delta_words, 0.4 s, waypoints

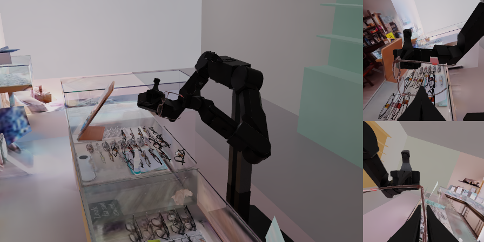R -94 524 1801, 54 -32 -78, -83 -34 -44, 8. L 15 523 1739, -53 9 84, 82 32 48, 0. Base. Camera 1010, 0 34 94, 100 0 0

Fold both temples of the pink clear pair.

R right 0 close 8 L right 5 up 6 away 10 cw 1 tipleft 1 B500500500
